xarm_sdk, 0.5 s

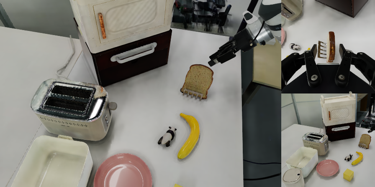R 431 -392 170, 65 25 -72, -6 -92 -38, 58. Camera 512 283 820, 18 -55 -82, -95 -30 0
arm.set_servo_cartesian([431.1, -392.3, 170.1, -152.1, -36.0, -21.1])
arm.set_gripper_position(556)

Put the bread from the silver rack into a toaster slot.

arm.set_servo_cartesian([435.0, -391.9, 171.1, -151.8, -35.2, -20.7])
